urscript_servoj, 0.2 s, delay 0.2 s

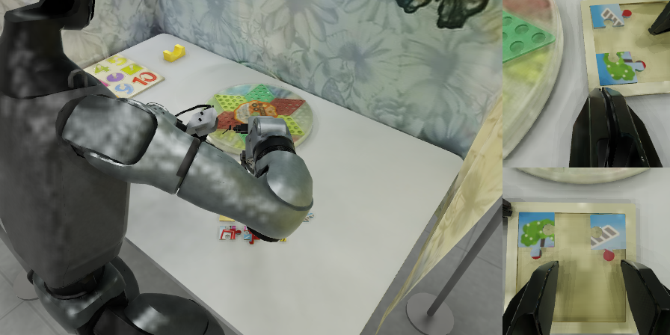R joints -47 -57 42 -15 70 53 -7, 282 -112 29, 42 35 -84, 63 -78 -1, 44. L joints -21 14 -24 -14 6 44 -34, 273 -23 13, 45 -69 -56, -84 -54 -1, 0. Camera -156 -451 579, 55 46 -70, 64 -77 0
servoj([-0.8234, -0.9998, 0.7346, -0.2595, 1.2258, 0.9231, -0.1158]) # right
rq_move(119) # right
servoj([-0.3641, 0.2447, -0.4188, -0.2481, 0.1007, 0.7710, -0.5940]) # left
rq_move(255) # left

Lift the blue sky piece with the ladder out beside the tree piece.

servoj([-0.8820, -0.9479, 0.7617, -0.1530, 1.1623, 0.9062, -0.0494]) # right
rq_move(117) # right
servoj([-0.3549, 0.2480, -0.4194, -0.2436, 0.1025, 0.7857, -0.5923]) # left
